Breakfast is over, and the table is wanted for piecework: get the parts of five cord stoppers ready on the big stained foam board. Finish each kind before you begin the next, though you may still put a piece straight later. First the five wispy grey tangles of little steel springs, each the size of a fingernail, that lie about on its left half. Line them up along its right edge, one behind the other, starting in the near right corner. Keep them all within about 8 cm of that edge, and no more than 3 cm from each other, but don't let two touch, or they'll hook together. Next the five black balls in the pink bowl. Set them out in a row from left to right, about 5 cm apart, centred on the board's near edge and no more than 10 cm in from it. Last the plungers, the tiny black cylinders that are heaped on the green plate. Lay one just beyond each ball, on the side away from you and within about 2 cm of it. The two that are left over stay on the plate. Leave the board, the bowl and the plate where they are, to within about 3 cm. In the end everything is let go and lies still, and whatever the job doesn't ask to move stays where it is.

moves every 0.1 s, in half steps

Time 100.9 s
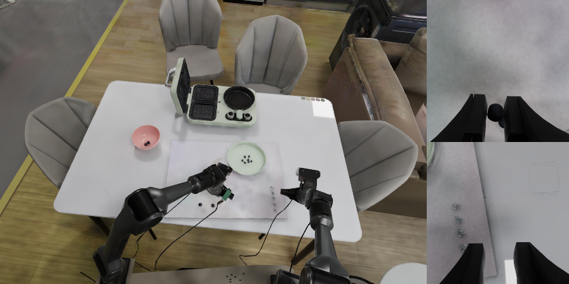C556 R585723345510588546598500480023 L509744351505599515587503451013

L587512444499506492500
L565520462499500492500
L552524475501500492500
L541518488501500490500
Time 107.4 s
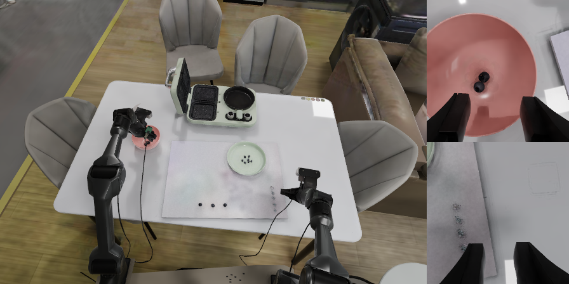C556 R585723345510588546598500480023 L428736415515596525592496461041

L467514535505500493500
L484512522503500494500
L495508514504500496500
L503496510504500496500
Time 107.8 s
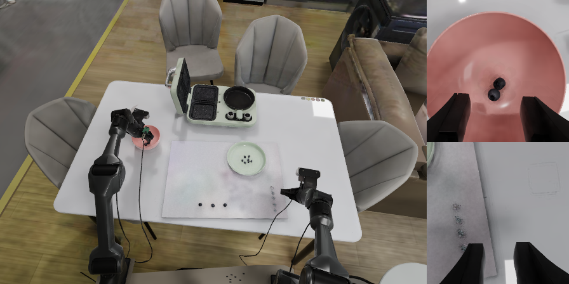C556 R585723345510588546598500480023 L425741417515596523592495460041

L503486510506500495500
L503480510508500495500
L503478510508498495500
L503478510508498495500
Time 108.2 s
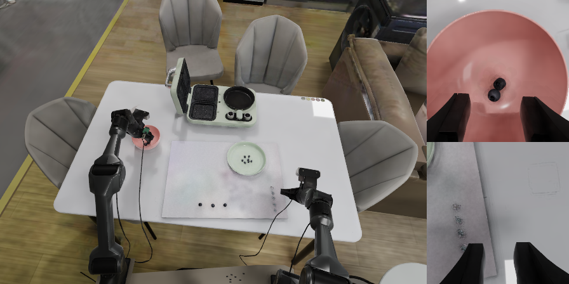C556 R585723345510588546598500480023 L425742417515596523591495460041

L503478510508498495500
L503480508506498495500
L503482508506500495500
L501484506
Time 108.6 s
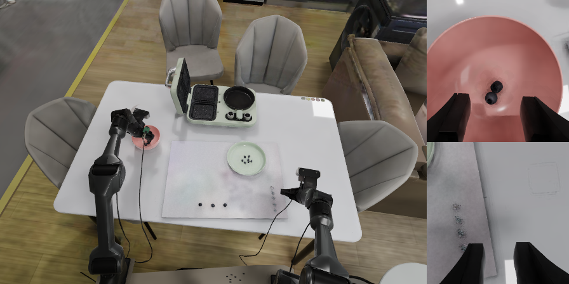C556 R585723345510588546598500480023 L426741418517595524591494460041

L498488504
L498492502
L498496502
hold
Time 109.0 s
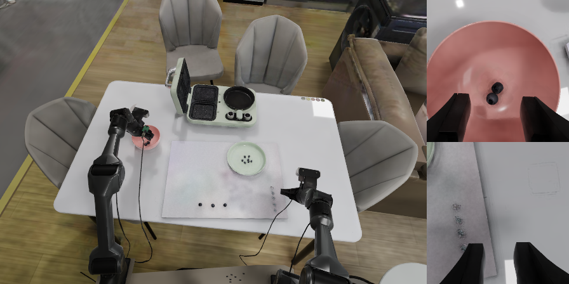C556 R585723345510588546598500480023 L426739419518595526591494460041

hold
hold
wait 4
L502512500500502500495
L504522500500506500495
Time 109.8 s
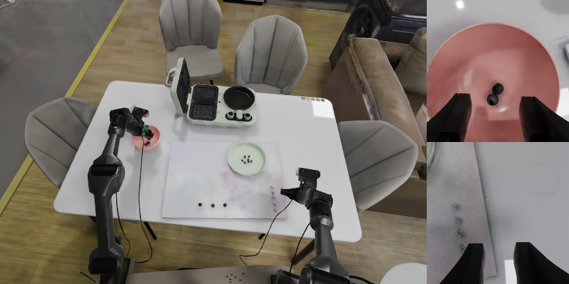C556 R585723345510588546598500480023 L426739419518595527591494459038

L506544501498518500494
L508566501496528500494
L508572501496528500494
L508568503496522500495
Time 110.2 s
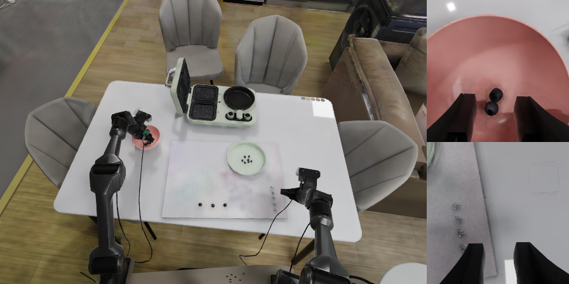C556 R585723345510588546598500480023 L427747419521595523585494448030

L509550505498512498500
L509538505
L509530505
L506526503
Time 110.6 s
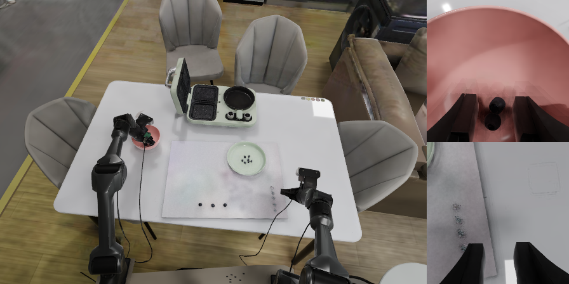C556 R585723345510588546598500480023 L427753420522595522583493445028

L506520501
L506514499
L506514497
L506512497
L506512497498500500495
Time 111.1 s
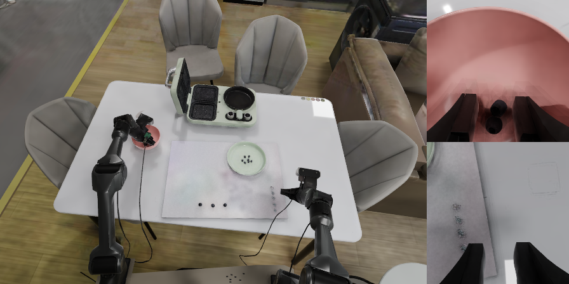C556 R585723345510588546598500480023 L427753420523595523583494445027

L504512498498500500495
L502512496498500500494
L502510496496500500494
L501510494496500500494
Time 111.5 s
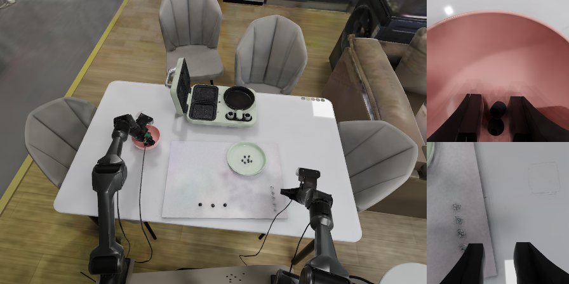C556 R585723345510588546598500480023 L427753421522595524583494445019

L501510494496500500494
L503508494496500500494
L503508494496500500494
L501508494496502500495
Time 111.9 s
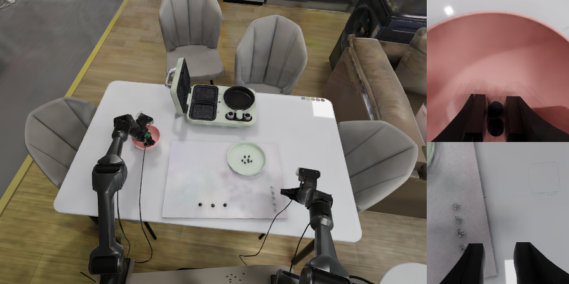C556 R585723345510588546598500480023 L427753421522595524583494445012

L501508494496502500495
L501506494498502500495
L502506496498500500507
L502506496
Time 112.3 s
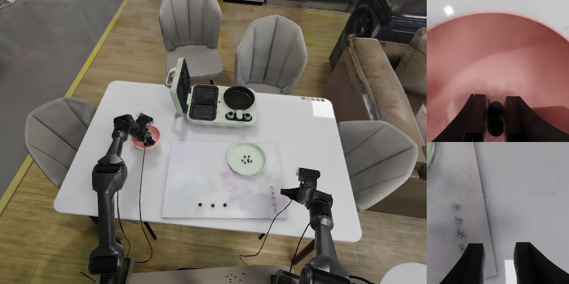C556 R585723345510588546598500480023 L427753421522595524583494445012

L501506494
L502506496
L502506496
L502504496
L502506496
L502504496
L502504496
L502492496
L501480494
L503444494502500500500
L503410494506500499500
L513392491510500499500
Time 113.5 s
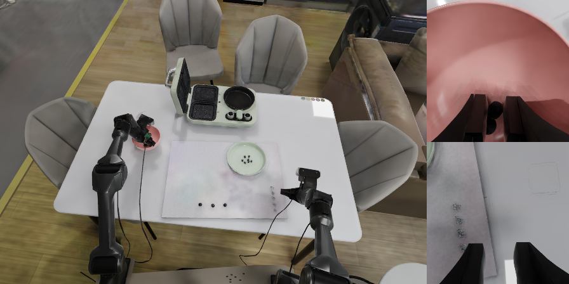C556 R585723345510588546598500480023 L428753418523595518583491444012

L522374494518500500500
L544390480516506503500
L565416464510510503500
L595448441504520504500
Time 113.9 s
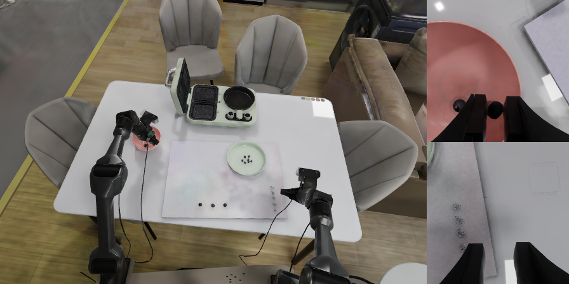C556 R585723345510588546598500480023 L437741411524596517580491440012

L616464429505526506500
L630472424511534507500
L635474421515540507500
L636476423514544505500
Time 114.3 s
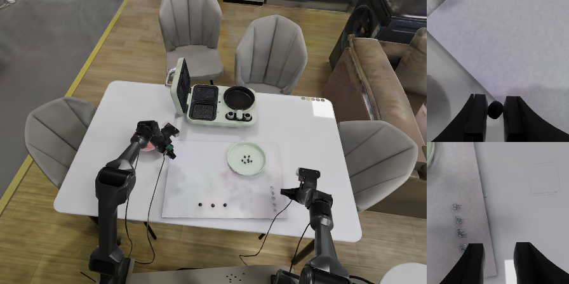C556 R585723345510588546598500480023 L459741394523597509566491426012

L634476424514548505500
L634478424514550505500
L633482422514550505500
L635482421514550505500
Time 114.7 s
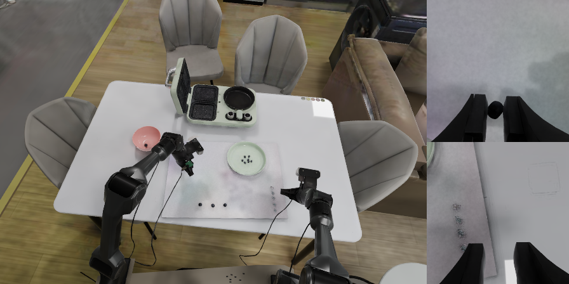C556 R585723345510588546598500480023 L481742377521598503542493410012

L637484419512550505500
L637480419512548503500
L639480419510546503500
L637482421508540501500
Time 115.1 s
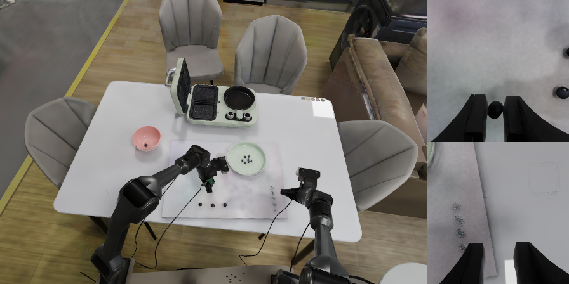C556 R585723345510588546598500480023 L504742361519598500515497401012

L635484419508534501500
L622488429508524501500
L613488436508516499500
L592496453506508497500
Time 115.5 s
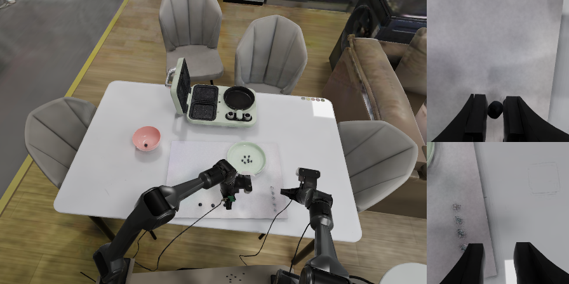C556 R585723345510588546598500480023 L524745346515599497499497400012

L577502467506502495500
L555508485505498493500
L540512498507496493500
L525506512509496493500
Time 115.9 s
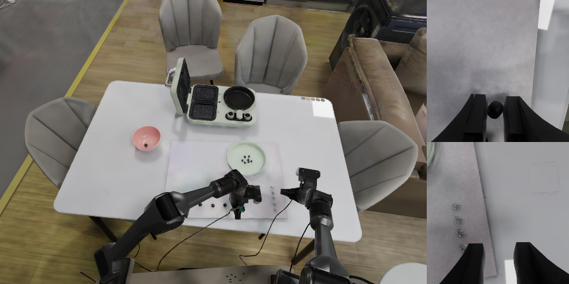C556 R585723345510588546598500480023 L530751339513599495498495400012

L522498520509496491500
L518486522509498491500
L514480521509498491500
L514476521509498491500
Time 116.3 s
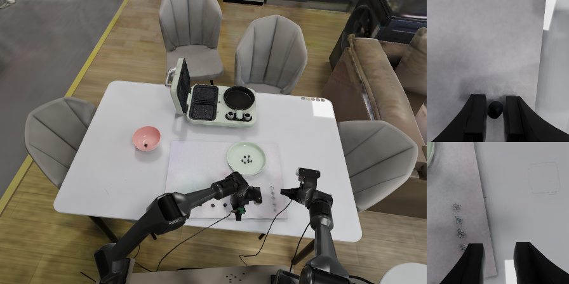C556 R585723345510588546598500480023 L531753339513599496499496400012

L514474521509498491500
L512474521509498491500
L512474519509498491500
L512474517507498491500
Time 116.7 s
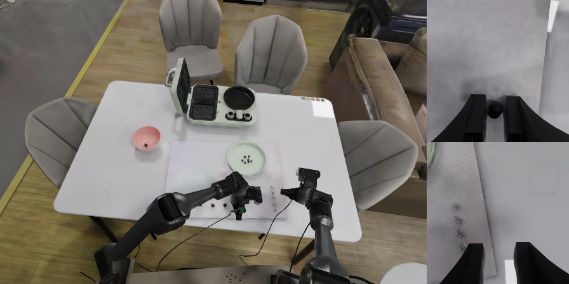C556 R585723345510588546598500480023 L532753340514599497499498400012

L509476513505498493500
L507480509503500494500
L505486508
L503492506
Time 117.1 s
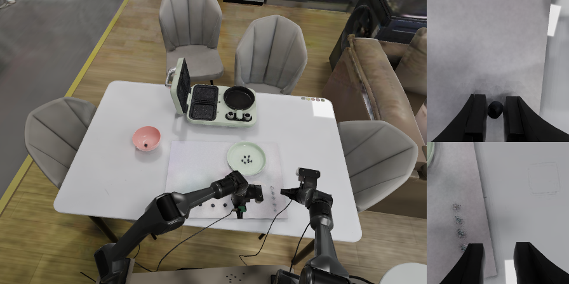C556 R585723345510588546598500480023 L533751341516599499499499400012

L500496504
hold
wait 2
L500508500
L500516500
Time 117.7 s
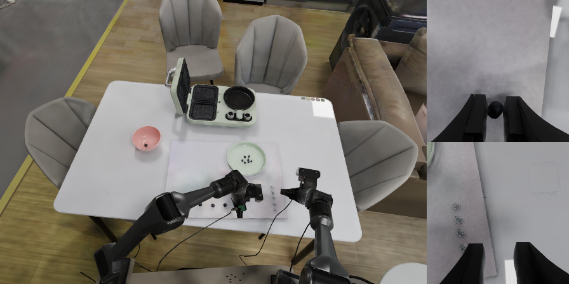C556 R585723345510588546598500480023 L533750342517599500499500400012

L500520500
L500526498
L497524494
L495522494
